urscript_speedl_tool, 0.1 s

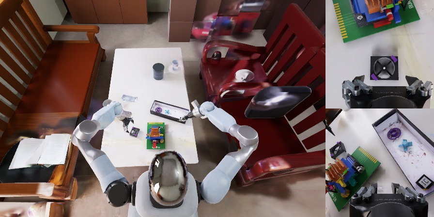R 163 1243 672, -58 81 10, 65 38 66, 32. L -239 1305 623, 25 96 -7, -30 0 -95, 92. Camera 1383, 2 85 53, 100 -2 0

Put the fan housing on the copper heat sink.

speedl(in_tool([-0.005, -0.002, 0.001, 0.00, 0.00, 0.00]), a=5) # right
rq_move(174) # right
speedl(in_tool([0.004, -0.004, 0.107, 0.00, 0.00, 0.00]), a=5) # left
rq_move(28) # left
